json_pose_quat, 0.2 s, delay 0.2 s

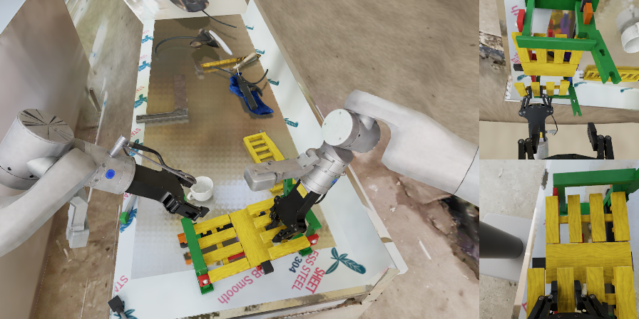R 424 -50 137, -17 48 -86, 97 22 -8, 21. L 451 105 255, 17 -67 -73, 96 29 -4, 66. Camera 121 71 694, 68 -10 -73, -15 -99 0
{"right": {"position": [0.424, -0.050, 0.137], "rotation": [0.226, -0.611, -0.747, -0.135], "gripper": 0.021}, "left": {"position": [0.451, 0.105, 0.255], "rotation": [0.283, 0.549, 0.750, -0.236], "gripper": 0.066}}

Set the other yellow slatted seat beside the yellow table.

{"right": {"position": [0.427, -0.065, 0.122], "rotation": [0.228, -0.611, -0.746, -0.133], "gripper": 0.000}, "left": {"position": [0.451, 0.106, 0.255], "gripper": 0.067}}
